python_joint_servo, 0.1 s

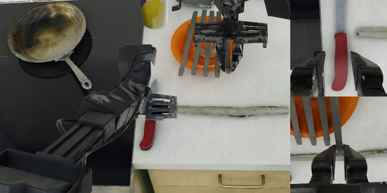R joints -3 49 -12 3 57 26, 476 -308 68, -10 5 -99, -54 -84 1, 12. L joints -44 61 -24 15 30 -23, 465 -103 38, 36 -20 -91, -49 -87 -1, 41. Camera -12 0 854, 54 -12 -84, -40 -91 -13
right.servo_j([-0.048, 0.857, -0.210, 0.056, 0.989, 0.455])
right.gripper.move(0.012)
left.servo_j([-0.763, 1.059, -0.425, 0.269, 0.531, -0.406])
left.gripper.move(0.041)

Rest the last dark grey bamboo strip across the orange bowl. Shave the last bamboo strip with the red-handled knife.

right.servo_j([-0.056, 0.889, -0.221, 0.054, 0.965, 0.444])
right.gripper.move(0.000)
left.servo_j([-0.773, 0.966, -0.355, 0.276, 0.529, -0.420])
left.gripper.move(0.042)
